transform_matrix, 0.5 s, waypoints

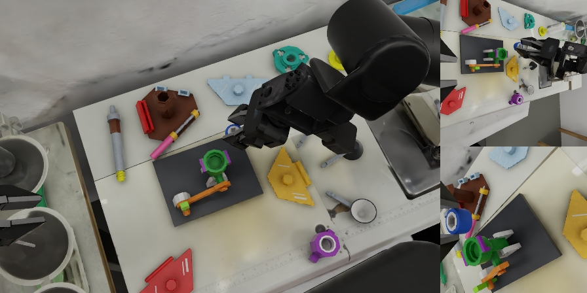R 383 -82 162, 32 40 -85, -79 61 -1, 31. L 318 223 334, -6 -71 -70, -100 8 0, 21. Camera 148 47 799, 32 -14 -94, -39 -92 0
right matrix: -0.514 -0.794 0.325 0.383 -0.683 0.608 0.405 -0.082 -0.519 -0.014 -0.855 0.162; gripper: 0.031
left matrix: -0.058 -0.996 -0.062 0.318 -0.701 0.085 -0.709 0.223 0.711 0.003 -0.703 0.334; gripper: 0.021

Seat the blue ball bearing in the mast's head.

right matrix: -0.420 -0.863 0.281 0.358 -0.739 0.505 0.445 -0.036 -0.526 -0.021 -0.850 0.152; gripper: 0.000
left matrix: -0.058 -0.996 -0.063 0.318 -0.700 0.085 -0.709 0.223 0.712 0.003 -0.703 0.335; gripper: 0.022
